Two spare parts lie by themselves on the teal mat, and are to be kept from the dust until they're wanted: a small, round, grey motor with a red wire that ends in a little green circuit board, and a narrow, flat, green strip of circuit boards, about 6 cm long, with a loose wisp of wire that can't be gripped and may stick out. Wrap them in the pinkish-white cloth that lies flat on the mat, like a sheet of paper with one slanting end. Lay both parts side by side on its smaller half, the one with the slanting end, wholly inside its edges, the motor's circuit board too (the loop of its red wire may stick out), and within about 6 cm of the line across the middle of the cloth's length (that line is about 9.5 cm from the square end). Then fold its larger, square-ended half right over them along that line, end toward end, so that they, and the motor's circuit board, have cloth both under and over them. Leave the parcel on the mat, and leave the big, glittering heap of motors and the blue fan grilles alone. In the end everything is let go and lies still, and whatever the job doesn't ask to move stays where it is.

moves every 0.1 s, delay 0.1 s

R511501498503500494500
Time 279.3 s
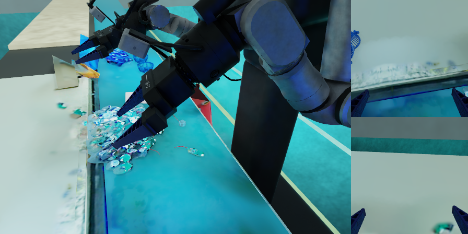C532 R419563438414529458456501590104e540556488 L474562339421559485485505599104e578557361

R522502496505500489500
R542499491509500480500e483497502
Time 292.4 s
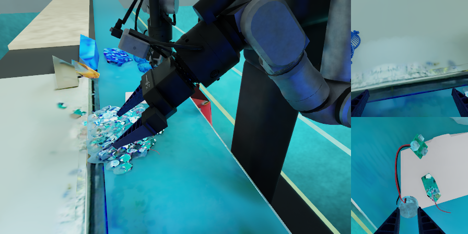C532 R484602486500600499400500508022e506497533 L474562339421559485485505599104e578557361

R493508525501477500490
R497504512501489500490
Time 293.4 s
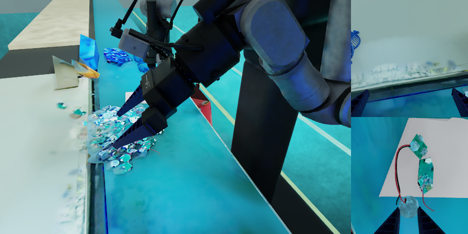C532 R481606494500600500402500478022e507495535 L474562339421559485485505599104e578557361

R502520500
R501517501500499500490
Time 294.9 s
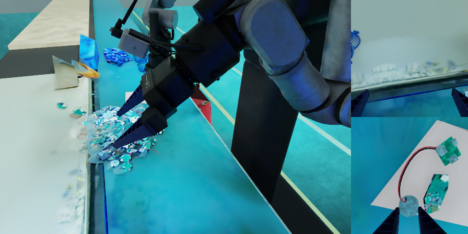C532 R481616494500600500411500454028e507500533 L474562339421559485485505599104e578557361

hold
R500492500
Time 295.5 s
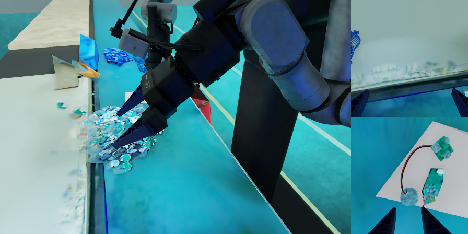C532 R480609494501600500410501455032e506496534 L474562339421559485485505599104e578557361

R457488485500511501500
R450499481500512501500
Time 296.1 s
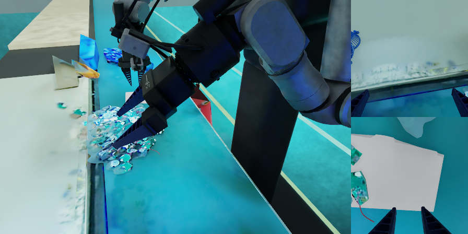C532 R456608484501600500403501476032e496504522 L474562339421559485485505599104e578557361

R478509493500506501500
R490504498501503501500
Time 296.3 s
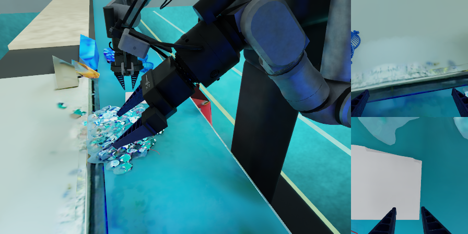C532 R450611481500600500402500481032e493508517 L474562339421559485485505599104e578557361

R497500499
hold
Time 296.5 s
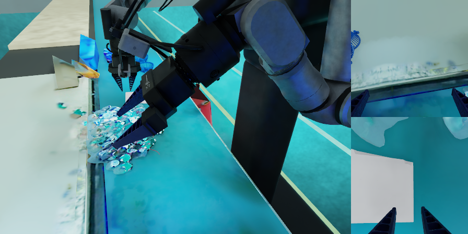C532 R449612481500600500402500483032e493509515 L474562339421559485485505599104e578557361

hold
hold
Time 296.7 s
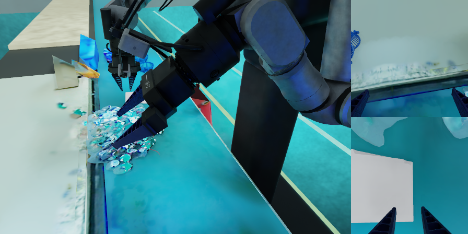C532 R449612481500600500402500483032e493509515 L474562339421559485485505599104e578557361

R500504500
R500508500
R500513500
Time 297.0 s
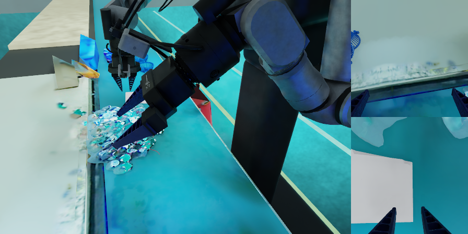C532 R448612481500600500401500483032e493509515 L474562339421559485485505599104e578557361

R501515501
R501512501
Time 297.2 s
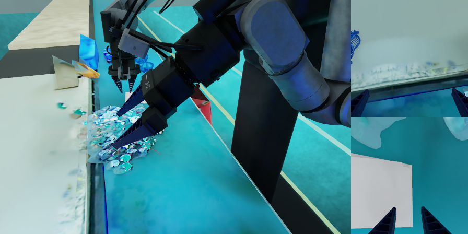C532 R448614481499600500402500483032e493510514 L474562339421559485485505599104e578557361

R501507502
R500503501500500499469
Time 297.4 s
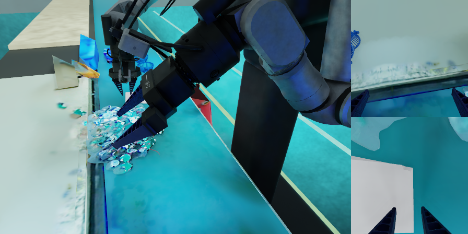C532 R448617481500600500401500483032e493512513 L474562339421559485485505599104e578557361

R500502501500499499469
R500501500500500500482
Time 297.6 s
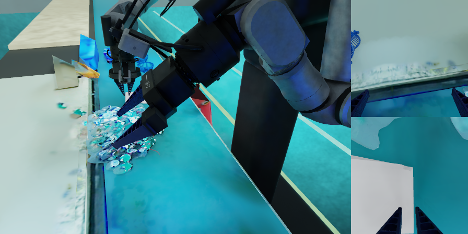C532 R448618481500600500402500482013e493512513 L474562339421559485485505599104e578557361

R500500500500500500492
R502492500500500499492
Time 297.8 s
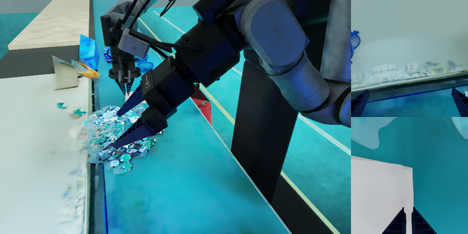C532 R448618481500600500402500482009e493512513 L474562339421559485485505599104e578557361

R503484500500500498492
R507470501500500498493
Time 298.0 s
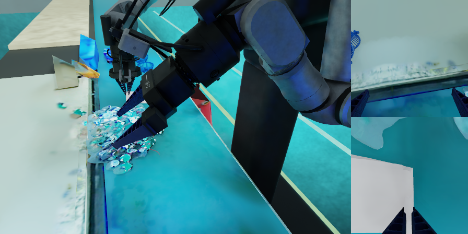C532 R449616481502600501402502482009e492511513 L474562339421559485485505599104e578557361

R513461502500500497492
R522462503500500496492
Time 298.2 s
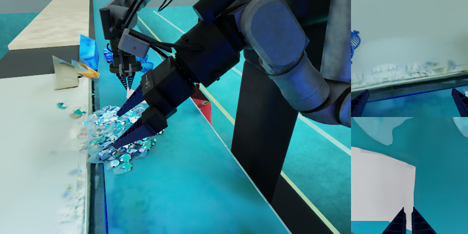C532 R452609482504600501402504483009e493508516 L474562339421559485485505599104e578557361

R528467503500500496492
R535475504501499496492
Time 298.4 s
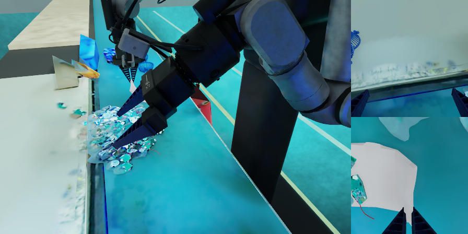C532 R456602483507600501402507483009e494503520 L474562339421559485485505599104e578557361

R539482505501499496493
R544493506500499495492
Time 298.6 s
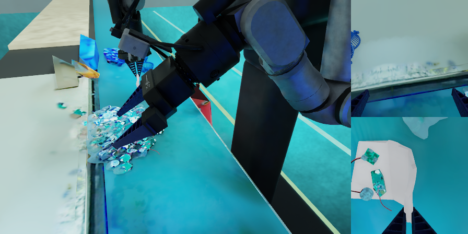C532 R464597484510600502402510483009e496499523 L474562339421559485485505599104e578557361

R545501507500500495492
R543511507501500495492
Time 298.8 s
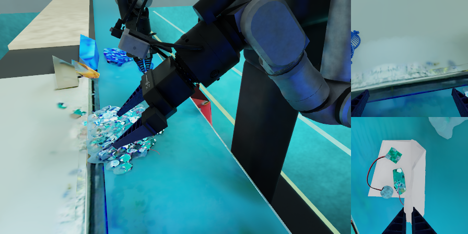C532 R472596485513599502402513483009e498497527 L474562339421559485485505599104e578557361

R541518507501499495492
R531521506501500496492
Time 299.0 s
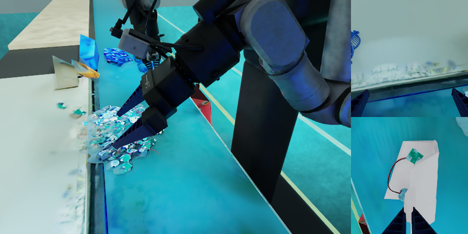C532 R480599486516599503403516483009e500497528 L474562339421559485485505599104e578557361

R523520505501500496492
R515515502
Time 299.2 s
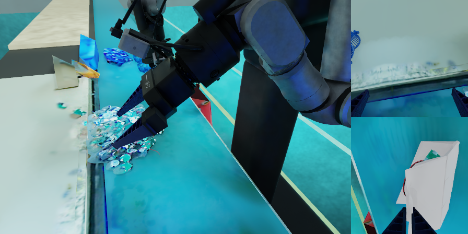C532 R486603488519598504403519483009e501498529 L474562339421559485485505599104e578557361

R510511502
R504506501500500499518
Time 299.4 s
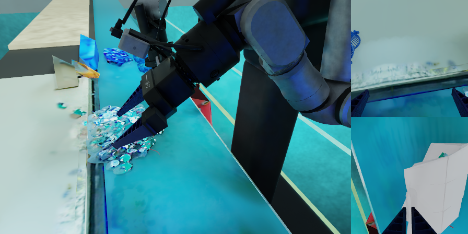C532 R488605488520598504404520482009e501500529 L474562339421559485485505599104e578557361

R503503500500500499518
R500501501500500500514
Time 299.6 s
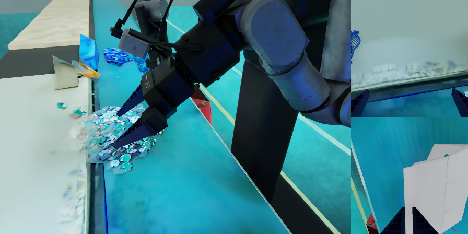C532 R489607488521598504404521482017e502501529 L474562339421559485485505599104e578557361

hold
R499493500
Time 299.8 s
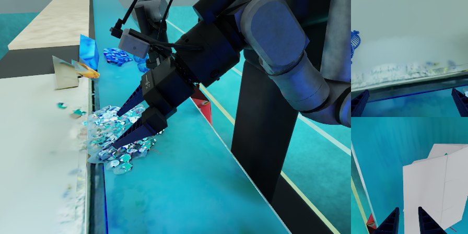C532 R489607488521598504404521482025e502501529 L474562339421559485485505599104e578557361

R498487500
R490473501499500503500
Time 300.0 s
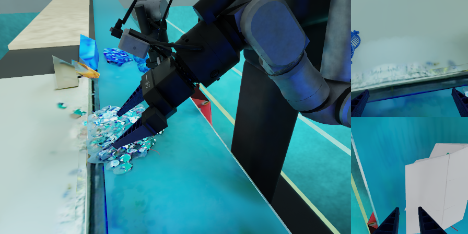C532 R490605488521598504404521483025e502500529 L474562339421559485485505599104e578557361

R486464502499500506500
R480461505498500511500
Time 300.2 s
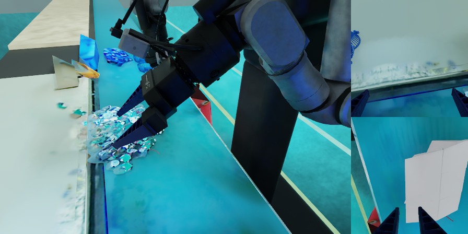C532 R488600489519598503403519483025e503496531 L474562339421559485485505599104e578557361

R478463507497500515500
R482472507498500512500
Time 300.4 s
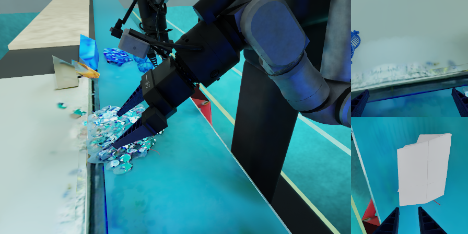C532 R483592490510599502402510483025e505489533 L474562339421559485485505599104e578557361

R491482504499499508500
R496492501499500504500
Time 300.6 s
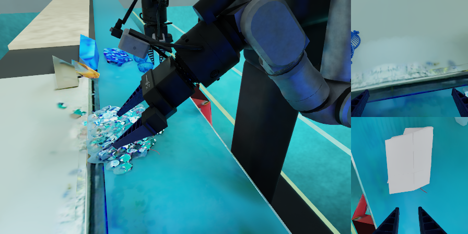C532 R480587491502600501402502482025e508484536 L474562339421559485485505599104e578557361

R499497500
hold
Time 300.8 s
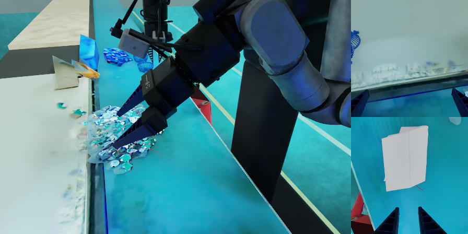C532 R479586492500600500402500482025e509482536 L474562339421559485485505599104e578557361

hold
hold
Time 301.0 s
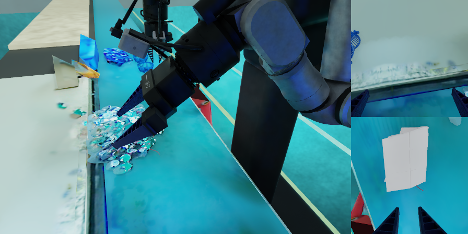C532 R480586492500600500402500482025e509482536 L474562339421559485485505599104e578557361

hold
hold
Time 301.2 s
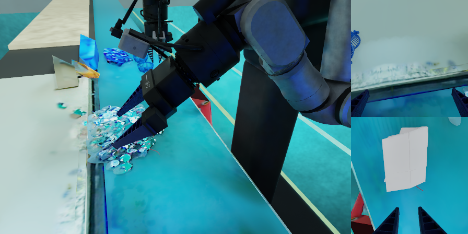C532 R479586491500600500402500482025e509482536 L474562339421559485485505599104e578557361

hold
hold
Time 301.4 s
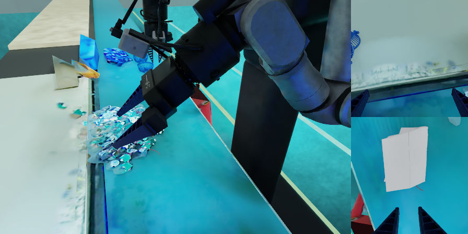C532 R479585492500600500402500482025e509482536 L474562339421559485485505599104e578557361

hold
hold
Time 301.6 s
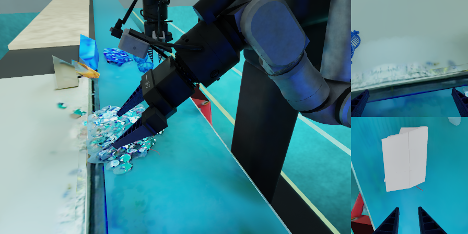C532 R479585492500600500402500483025e509482536 L474562339421559485485505599104e578557361

hold
hold
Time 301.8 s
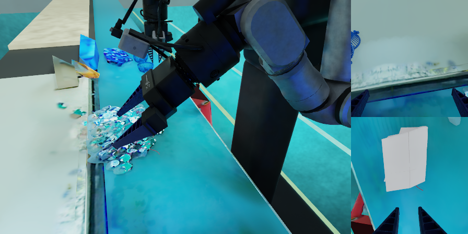C532 R479585492500600500402500483025e509482536 L474562339421559485485505599104e578557361

hold
hold
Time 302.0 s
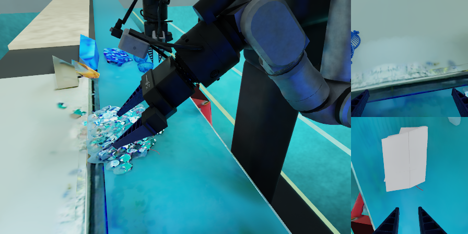C532 R479585492500600500402500483025e509482536 L474562339421559485485505599104e578557361

done
